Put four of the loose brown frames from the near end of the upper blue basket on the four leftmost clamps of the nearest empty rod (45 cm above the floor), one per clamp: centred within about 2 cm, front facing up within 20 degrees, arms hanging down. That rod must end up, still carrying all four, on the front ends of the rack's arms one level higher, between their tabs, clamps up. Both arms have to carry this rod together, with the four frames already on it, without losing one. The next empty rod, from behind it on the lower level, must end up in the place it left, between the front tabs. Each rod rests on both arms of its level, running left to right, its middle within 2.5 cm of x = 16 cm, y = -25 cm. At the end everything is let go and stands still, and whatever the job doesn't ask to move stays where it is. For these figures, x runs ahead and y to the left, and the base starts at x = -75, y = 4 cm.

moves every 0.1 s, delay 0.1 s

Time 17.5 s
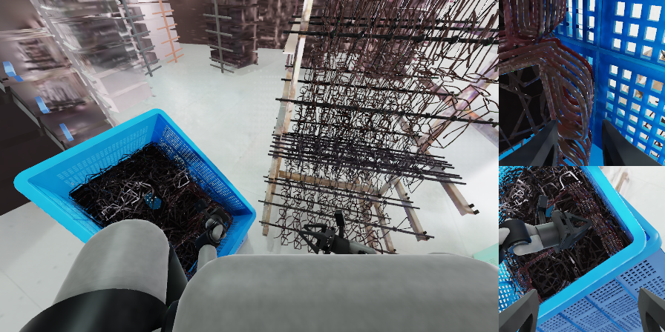C546 R548649315417518553552560561064e584600209 L466685355499559580576448539028e479614242

L501502507
Re505498501 L501501502e505499503
Re505498501 Le505500500
L502501499
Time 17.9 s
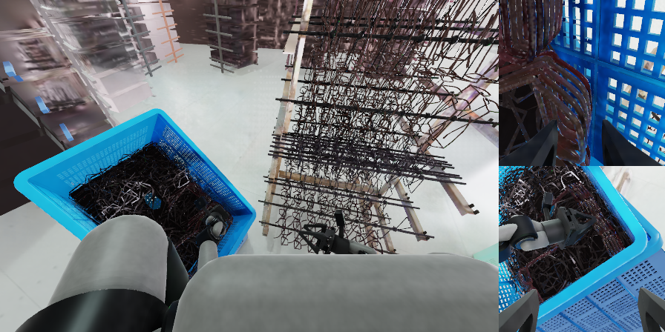C546 R547649315417517553551560561064e585600209 L465686358499559581577449539028e480613246

L503501499500501499472
L503501498500501500472
L503501498500501500486
L502502498500501500494
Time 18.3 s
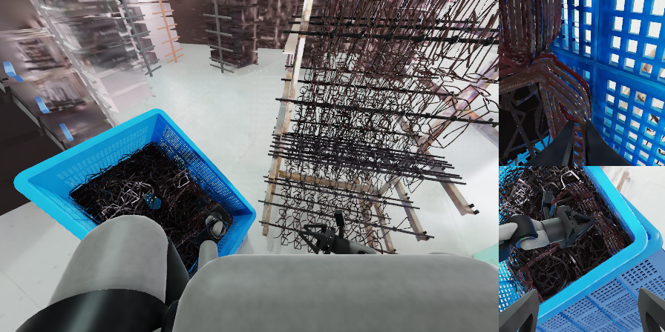C546 R547649315417518553552560561064e585600209 L465685358499558581577448538006e480613246

L501502498500500500495
L501501498500500500495
L501501499500500500495
Re500500500 L500502499e496500499
Re500500500 L500502499e491500499
R502499493 L504497495495496502496
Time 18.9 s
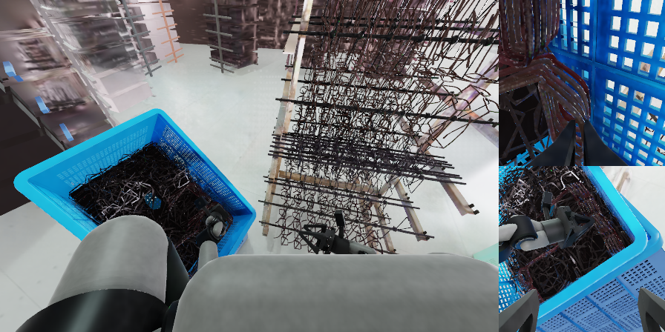C546 R547649315417518553552560561064e585599209 L465685358499557582577448537005e480613245

R502500492e500497494 L504496496495496502496e501500497
R501501493e500497496 L505498498e496500497
R501500489 L504496495496496502496
R501499490 L511486489496496502496
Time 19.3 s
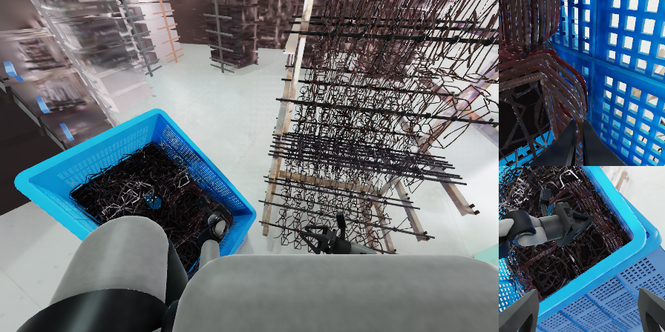C546 R548649314417518553552560561064e586599208 L466684357494561579576452543004e479613244

R500500492e500497495 L512487491e501500487
R498499496 L512486489
R498499497 L511477487501504497497
R498499497 L515468487503508493497
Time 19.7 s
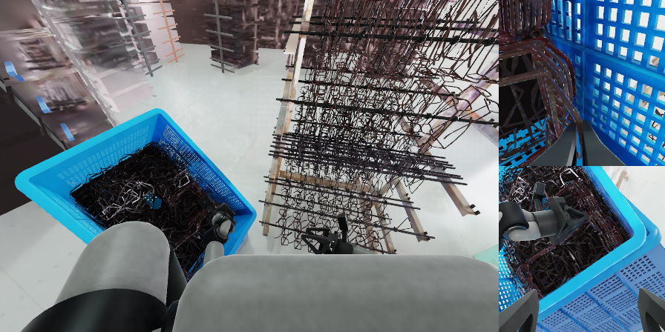C546 R549650312418518554553560560064e586598206 L471678353493563577576453545003e480614239

R499499497 L509470489503508493497e507498478
R498499497 L511471490503508493497e508498481
L512467491504507491497
L512466493505507492497
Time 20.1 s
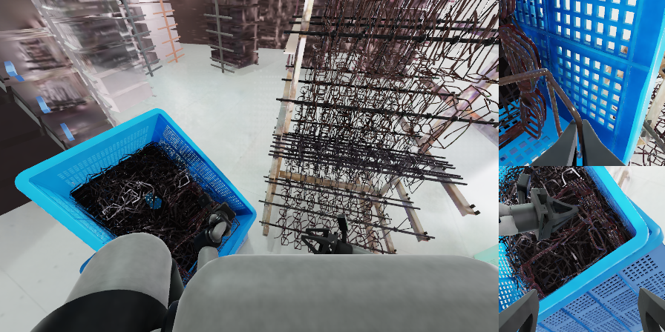C546 R549649312417518553552560561064e586598206 L477667348509560579575444535003e481613230

L514470491505508492497
L520472489505510491497e504497486
Re505498502 L517477491504508493497e507498490
Re506498502 L518482493504508491497
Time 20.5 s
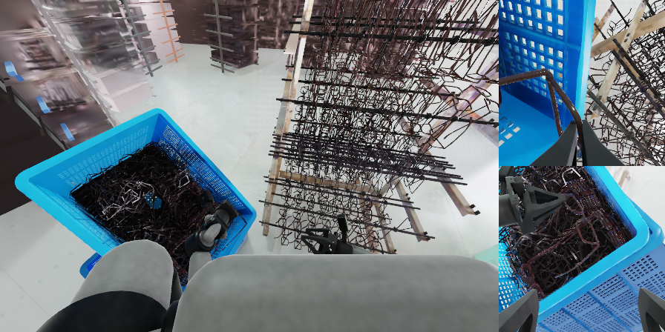C546 R549649311417518553552560561064e586598206 L484655344525554580571433522003e481612224

L523483493505512488497
L528484492507514487497
L530487492507513488497
L533490491506514488497
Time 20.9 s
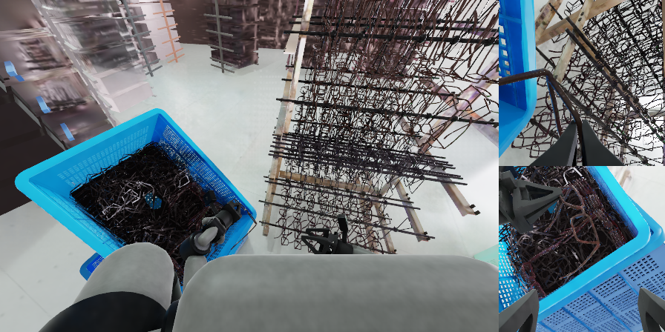C546 R549649311417518553552560561064e587597206 L493650341545542579562422506003e479612221

L536492491505514487497e477499499
L536492491505515487497e476499502
L533490494507514487498
L529489496507512488498
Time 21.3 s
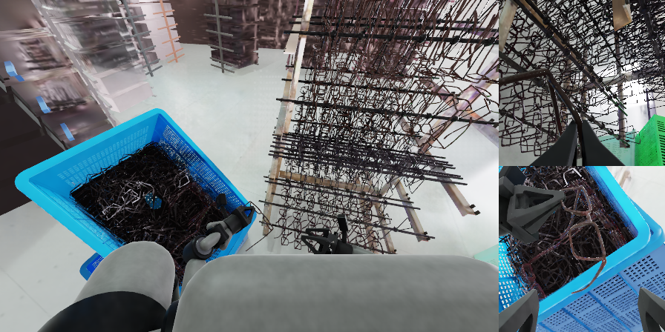C546 R548649311417518553552560561064e587597206 L507648335567527570546412490003e473611220

L526491496506510490498
Re506497503 L519491498505508492498
Re507497503 L510493501503504496498
L508494501503504497498
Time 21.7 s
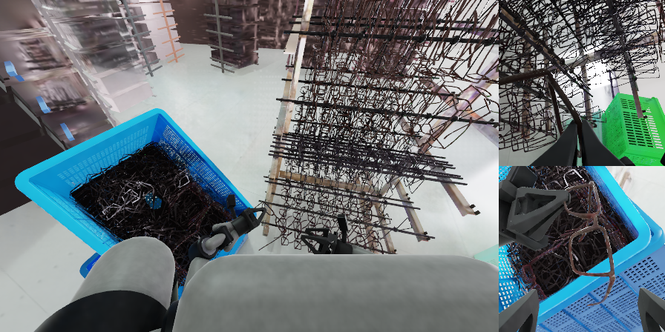C546 R548649311417517553552560561064e588597206 L517645333578514561532407480003e469611222

L510494501503504496498e488499507
L510494501503504496498e488499507
L508494501503504497498
L506494501503503497498
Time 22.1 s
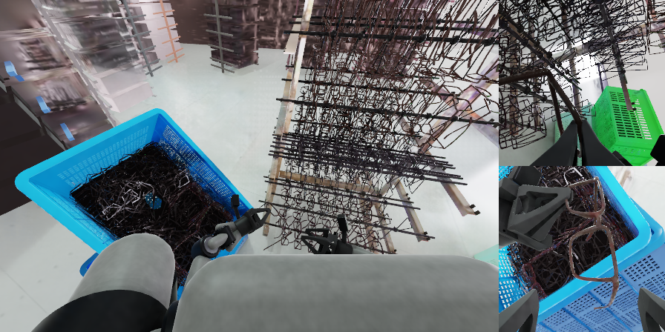C546 R548649311417518553552560561064e588596207 L521645332582509557526406476003e467611224

L507494501503503497498
L507495501502503497498
L506495501502502497498
L503496502
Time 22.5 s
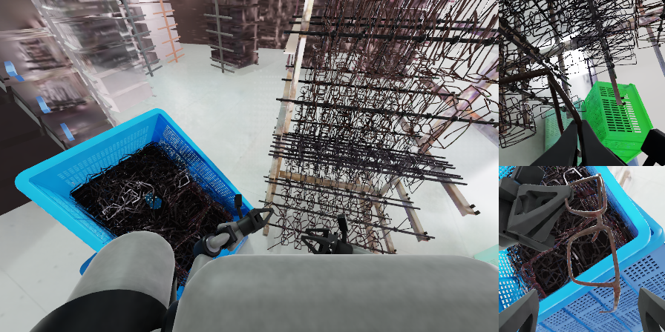C546 R548649311417518553552560561064e589596207 L524644331584504554521406474003e466612226

Re505498503 L501497502
Re505498502 L500497503
L500496503
L500496503
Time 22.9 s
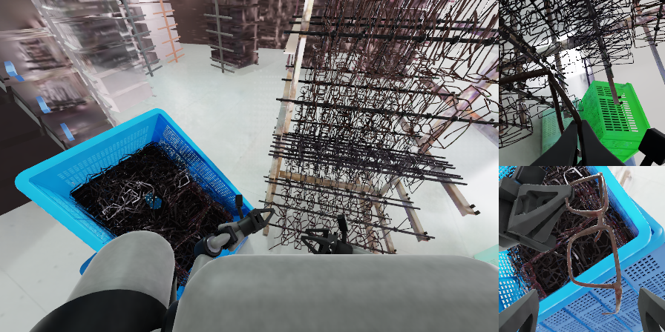C546 R548649311417518553552560561064e590596207 L524644331584503554520406474003e466612226

L500496503
L500497502
hold
hold
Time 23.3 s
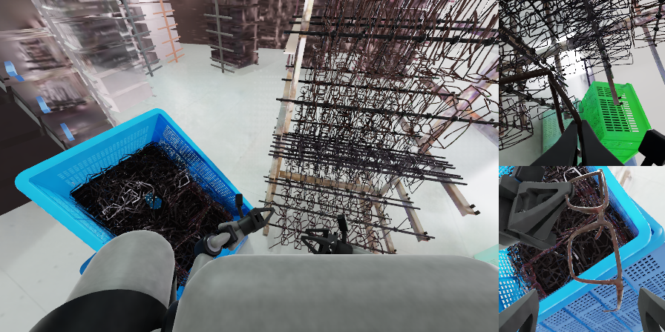C546 R548649311417518553552560561064e590596207 L524643332584503554520406473003e465612226

hold
R498501504505499494500
R495501508510499488500
R487503511509498489500
R481501516507498492500
R480501519505499496500
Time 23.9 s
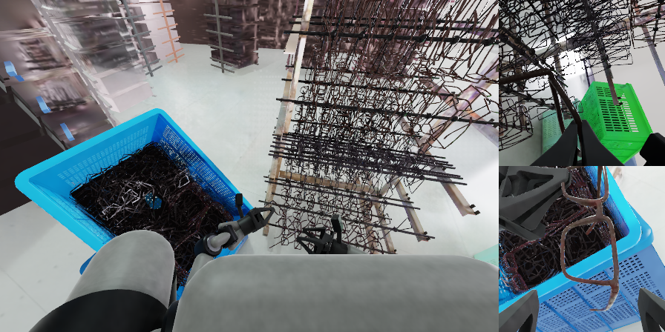C546 R545652313419523553557549566064e590597208 L524643332584502554520406472003e465612226

R481500521503500498500e501507519
R485501517e503505518
R490500514
R498500509
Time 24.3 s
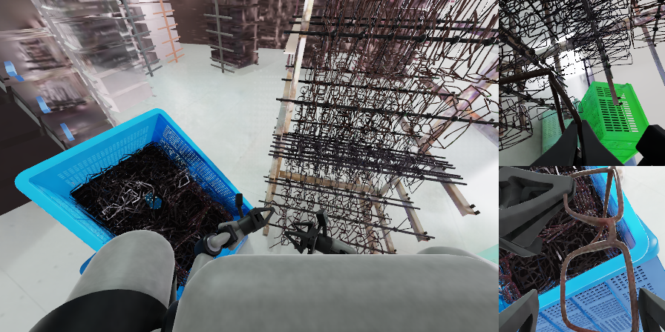C546 R537653318419523554558547567064e589599213 L524643332584502554520406472002e465612226

R499499506
R500498505502500499495
R500498504502500499495
R500497504501500500492
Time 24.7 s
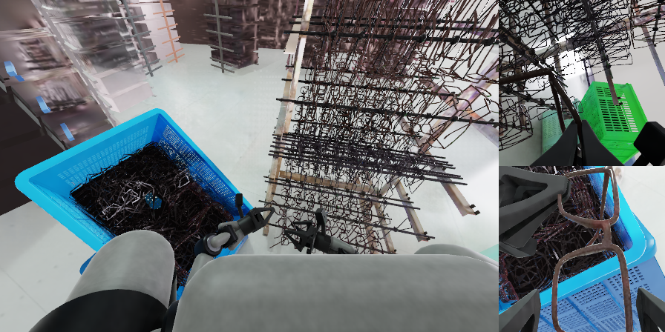C546 R536653319419524554558546568060e589599215 L524643332584502554520406472002e465612226

R500497504501500500492
R500498503501500500492
R499499502501500500492
R499500500500500500492
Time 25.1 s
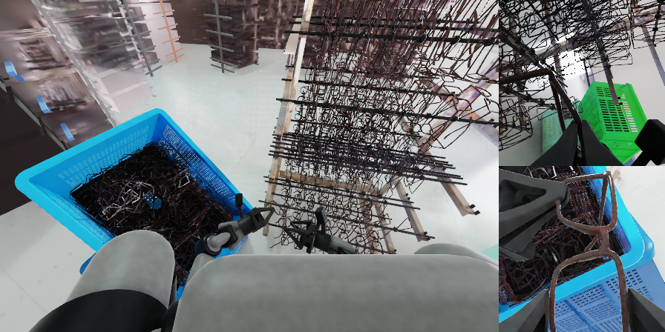C546 R536653320419523554558545568048e589600215 L524643332584502554520406472002e465612226

R500499500500500500492
R500499500500500500492
R500499500500500500492
R500500500500500500492
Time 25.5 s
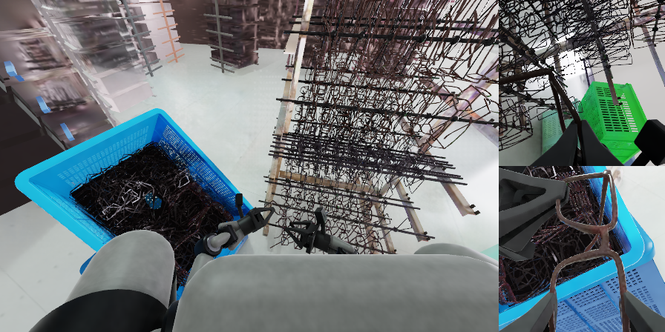C546 R536653320419523554558545568040e589600215 L524643332584502554520406472002e465612226

R500500500500500500495
R500500500500500500495
R500499500500500500506 L499501500500501501526
L499501500500501501526
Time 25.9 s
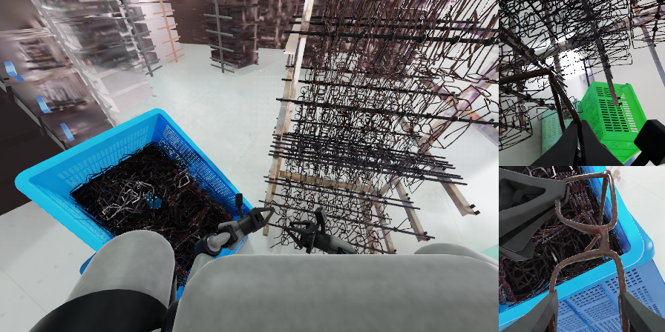C546 R536653320419523554558545568039e589600215 L524643332584502554520406472005e465612226

L500500500500500500519
hold
hold
hold
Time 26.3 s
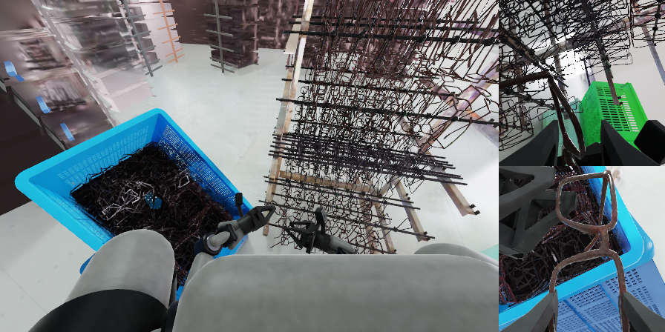C546 R536653320419523554558545568039e589600215 L524642332585502553520406472027e465611226

hold
L489500492
L478500485
R500500501501501499500e507497503 L471504486499498503500
R501499501e507496502 L473507489498496505500
R503496505502508497500 L475511496496491509500
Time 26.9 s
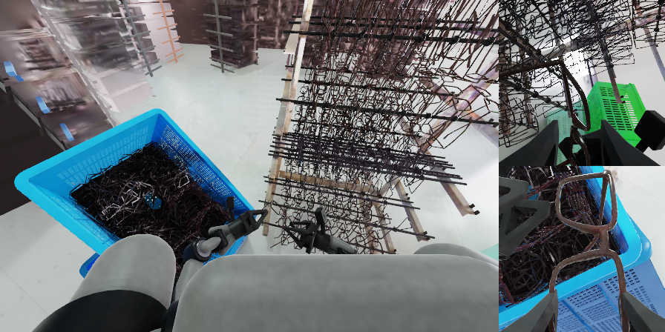C546 R536653320420524555559544568039e589600215 L516643328583504556523407472027e462610222

R505494511504515495500 L474516502494488512500
R505492511506518494500 L474517504494486513500e504497488
R504499504504518494500e492499488 L471515507496486513500e503497490
R502498504504518494500e495499492 L472515506496487513500
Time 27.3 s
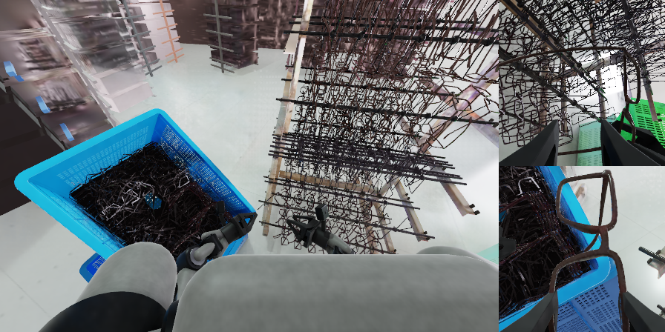C546 R539649326434525571574534557039e587600212 L505649329571520567541410484027e464609216

R503497505504517494500 L471517506495486513500
R504497505504517494500 L471516507495485513500
R502497505504518495500e489504497 L470516507496485513500
R503498505504518495500e492504502 L471515507496486513500e503500500
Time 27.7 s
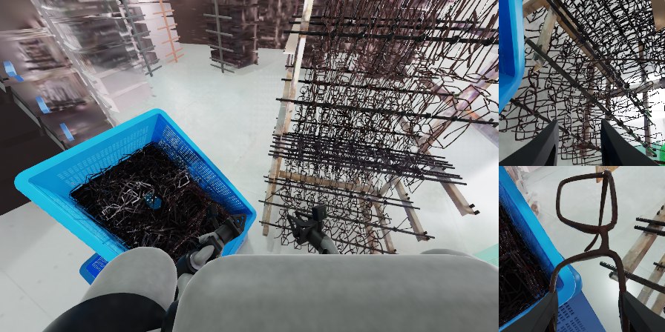C546 R540647329455524586589524539039e582601210 L495657331553537577558418499027e467609214

R505498507505517493500 L471515507495486513500e501501502
R511498519503516490500 L474519507495487513500
R511496529501515489500 L473521508495486513500
R512501531500514489500 L472522510496487512500
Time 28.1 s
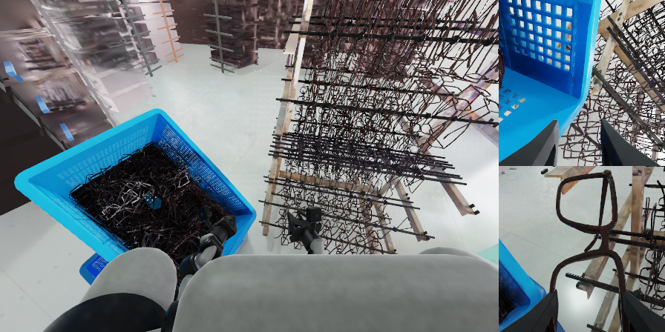C546 R542647333479525595598512518039e576604212 L483664334529550582571431517027e470609215

R510506528499513490500 L473522512496488511500
R506508519498509493500e467512510 L480517510497491508500
R504511519494507497500e463511510 L482514513498491507500
R505520520488508501500 L480519515498491508500e518505522
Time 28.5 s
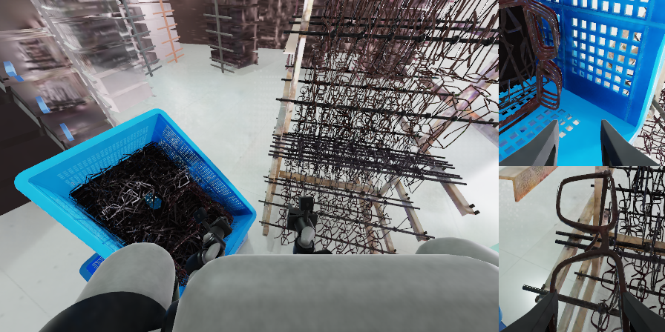C546 R546649343497529596600500503039e568609219 L473673337510557582576443531027e474611220

R501517511491504501500 L487512511498494506500e518504516
R502510514494504500500e475505513 L493504513500497502500
R502514515492505500500e468505515 L495502516
R501517514491505501500 L495504516
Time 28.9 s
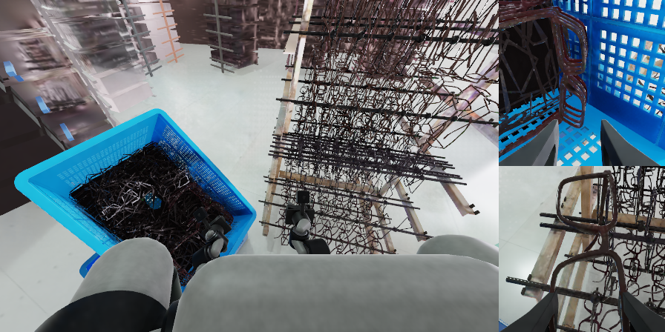C546 R547656348503542591600500496039e558612224 L470679341501560580577448538027e478613225

R500509509496503501500 L495500511e510501511
R503500506e498501506 L497498506e511500505
R502504506498502499500 L499499502
R502509507495502499500
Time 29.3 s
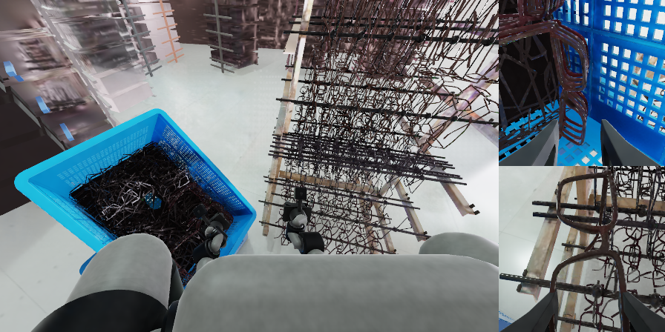C546 R547660351505548588600502493039e552613228 L468679344500559581577448538027e480613229

R503508509496503499500 L500500501
R504504508497503500500 L500500502
R503503504e503500508 Le507500502
R502502504498502499500 Le507500502
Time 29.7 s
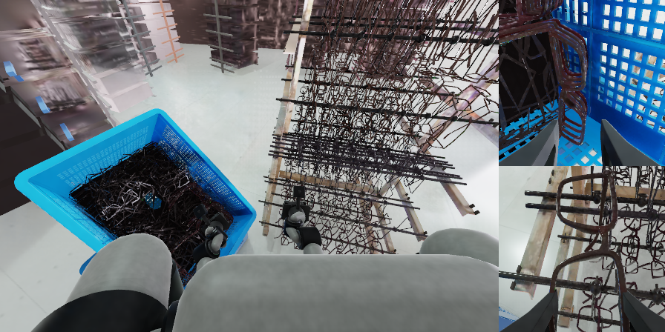C546 R547663353507553585600501490039e551613232 L468680345500559581577449537027e481613230

R501504505
R500507505497501500500
R500506505497502500500 L500500501
R501501505
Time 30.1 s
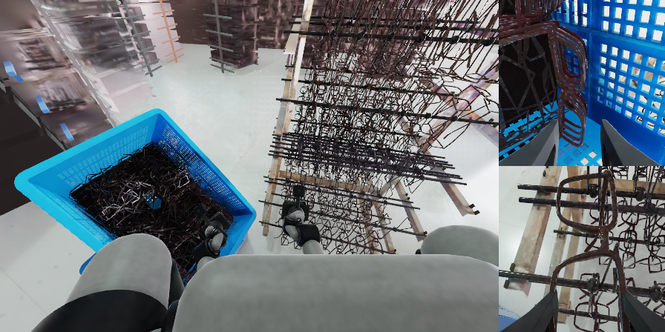C546 R548666354509556583599500489039e552613234 L468679345500559581577448538027e482613230

R501499503
R501500501
hold
hold
hold
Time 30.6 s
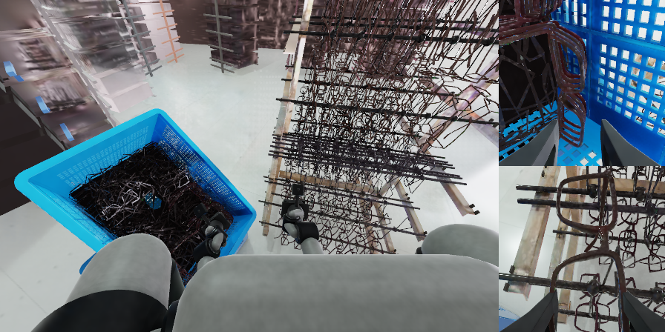C546 R548666355510556582599500488039e551613236 L468679345500559581577448538027e482613230

hold
hold
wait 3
Re500500500 Le495500499
R503507501498500501500 L499505509
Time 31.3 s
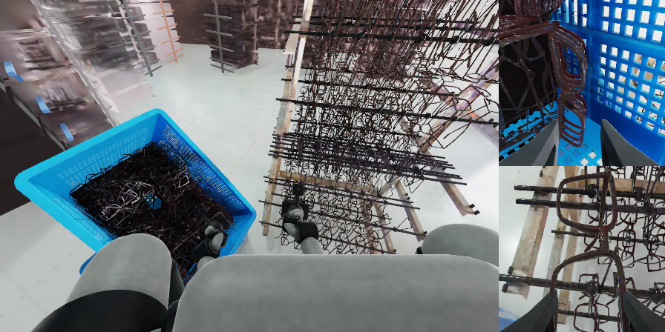C546 R548666355510556582599500488039e551613236 L468679345500559581577448538027e482613231

R505515501497500503500 L498510518501500499500
R506517501496499503500 L496508526
R503514501497499503500 L495505529503499500500
R501510503e491500504 L496504527
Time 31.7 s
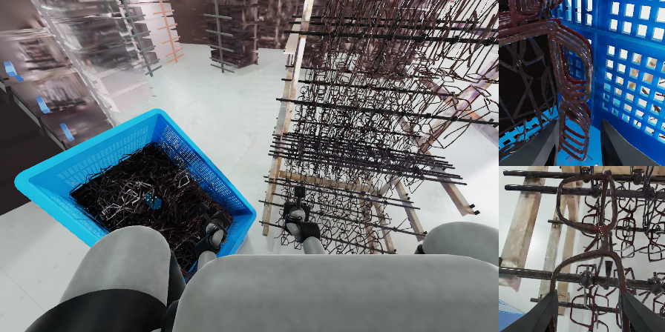C546 R550671355509560579599502487039e551613238 L468685350501560580577448538027e480614237

R500509502e490500502 L497504524
R498506500 L496502519
R498507498 L496500515
R500504498 L498498509
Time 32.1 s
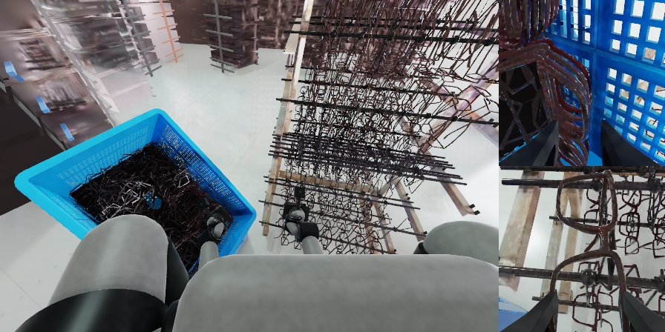C546 R550675356508561578599504487039e549613240 L467688358501559581576447537027e479613246

L498497505
L498498502
L498498502
R500500499501499499522 L498498502502500500473
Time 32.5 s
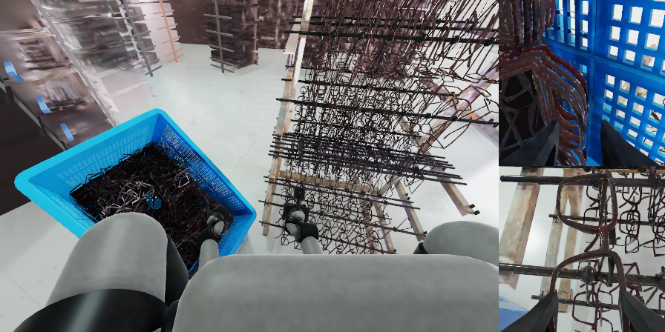C546 R550675356508562578599504487039e549613240 L467688359501559581576447537027e479613248

R500500499500499499522 L499498502501500500473
R500501498500499500514 L499499500500500500487
R500502498 L499500500500499500495
R501502498
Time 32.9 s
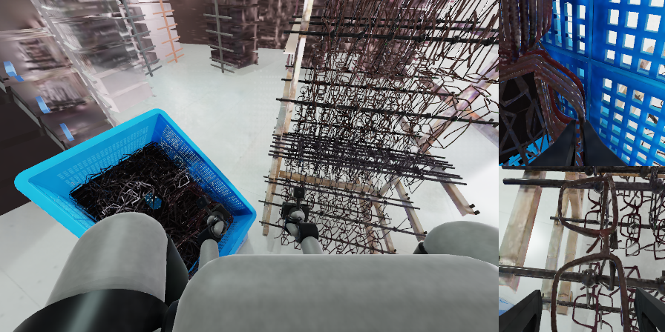C546 R550675356507561579599504488060e549613240 L467687360501558582576447536004e479613248

hold
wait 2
Re500500500 Le499500500
Re500500500 Le494500499
Re505500501 Le495500499
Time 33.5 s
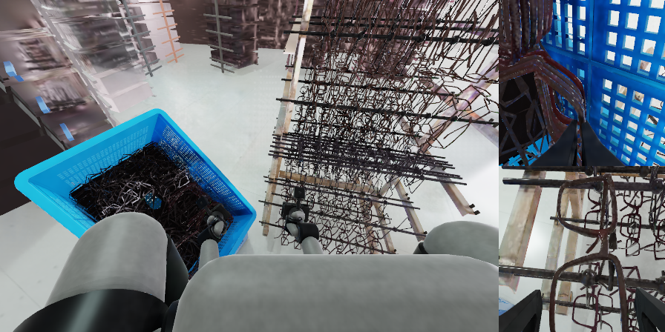C546 R550675356507561579599504488060e549613239 L467687360501557582576446537003e479613248

R499491490 L503495495496497503498
R498492489e503500488 L504495496496497503498e503500495
R495487483 L508493494494495503498
R495499482497501501500e500499485 L507498493495496502498e501500495
